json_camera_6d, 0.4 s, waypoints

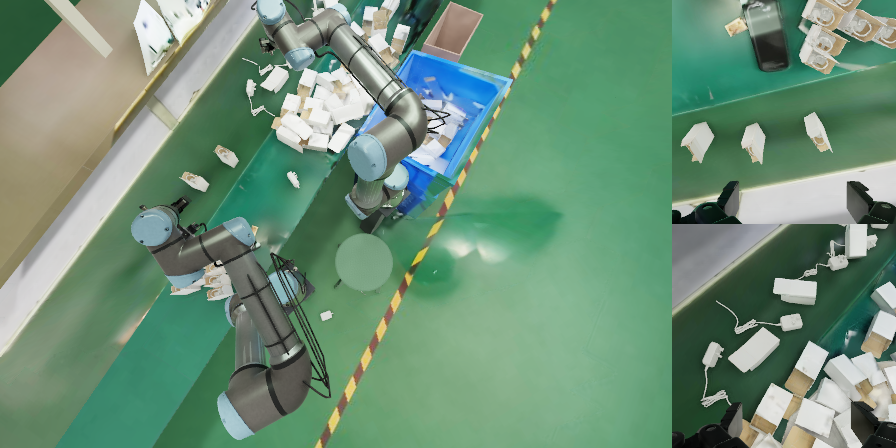R -188 -633 1136, -4 -18 98, 98 -21 0, 88. L -507 -32 959, -36 -13 93, -70 69 -17, 88. Camera 1349, 0 -22 -98
{"right": {"position": [-0.188, -0.633, 1.136], "rotation": [-0.207, -0.960, -0.187, 0.977, -0.211, 0.000], "gripper": 0.088}, "left": {"position": [-0.507, -0.032, 0.959], "rotation": [0.619, 0.708, 0.340, -0.701, 0.693, -0.169], "gripper": 0.088}}

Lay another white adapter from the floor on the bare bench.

{"right": {"position": [-0.137, -0.695, 1.084], "rotation": [-0.144, -0.968, -0.204, 0.989, -0.148, 0.006], "gripper": 0.087}, "left": {"position": [-0.507, -0.032, 0.959], "rotation": [0.619, 0.709, 0.340, -0.701, 0.693, -0.169], "gripper": 0.088}}
